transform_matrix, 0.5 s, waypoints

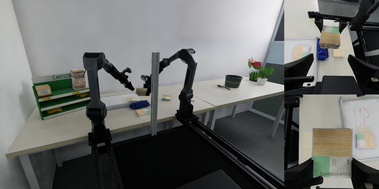R 242 -98 137, 3 45 -89, 100 -9 -1, 69. L 246 22 196, -6 -66 -75, -100 7 2, 99. Camera -714 328 519, 86 -36 -36, -38 -93 1
right matrix: 0.079 0.996 0.032 0.242 0.891 -0.085 0.446 -0.098 0.447 -0.006 -0.895 0.137; gripper: 0.069
left matrix: -0.039 -0.997 -0.063 0.246 -0.745 0.071 -0.663 0.022 0.665 0.021 -0.746 0.196; gripper: 0.099

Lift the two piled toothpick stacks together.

right matrix: 0.077 0.996 0.034 0.242 0.892 -0.084 0.445 -0.098 0.446 -0.004 -0.895 0.137; gripper: 0.058
left matrix: -0.067 -0.996 -0.056 0.244 -0.766 0.087 -0.637 -0.052 0.639 0.000 -0.769 0.149; gripper: 0.100
